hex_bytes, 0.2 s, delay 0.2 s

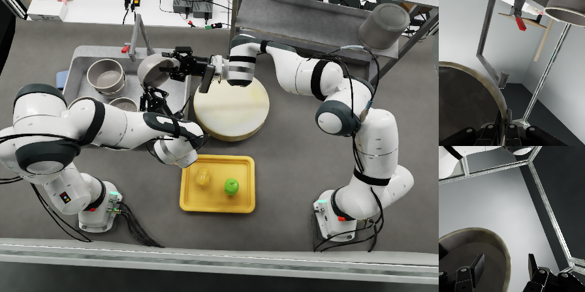R -195 800 626, -92 -36 -13, 29 -89 35, 60. L -278 891 584, -53 -21 82, -83 33 -45, 8. Camera 1220, 1 94 35, 100 -1 0

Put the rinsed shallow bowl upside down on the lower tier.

8008008008008008005F0800800800800800800FFE
